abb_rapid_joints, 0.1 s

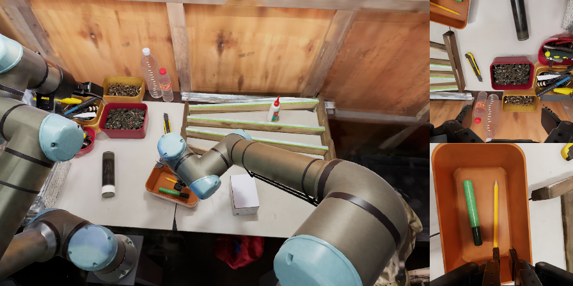R joints 137 -80 117 -130 -98 158, 273 98 108, 14 -6 -99, 92 -35 15, 15. L joints 72 -127 112 -104 -83 -15, 373 384 434, 48 -2 -88, 0 100 -2, 88. Camera -120 -18 1007, 53 3 -85, 6 -100 1
T_ROB_R: MoveAbsJ [136.6,-80.4,116.5,-129.6,-98.0,157.7], vmax, fine, tool0;
T_ROB_R: g_MoveTo 14.5;
T_ROB_L: MoveAbsJ [72.2,-126.8,111.9,-103.7,-83.0,-15.4], vmax, fine, tool0;
T_ROB_L: g_MoveTo 87.6;

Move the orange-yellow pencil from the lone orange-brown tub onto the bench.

T_ROB_R: MoveAbsJ [136.5,-79.4,117.2,-131.4,-97.9,157.6], vmax, fine, tool0;
T_ROB_R: g_MoveTo 14.7;
